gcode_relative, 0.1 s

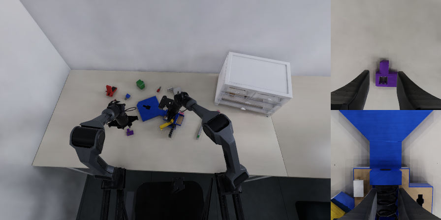R 375 8 40, 9 24 -97, 94 -35 0, 23. L 275 266 56, 0 0 -100, 31 -95 0, 30. Camera -93 13 992, 46 2 -89, 3 -100 -1

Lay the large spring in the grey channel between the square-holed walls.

T1 G91 G1 X0.0 Y0.0 Z0.0 A0.0 B0.0 C0.0 S11.8
T2 G91 G1 X0.0 Y0.0 Z0.0 A0.0 B0.0 C0.0 S30.7
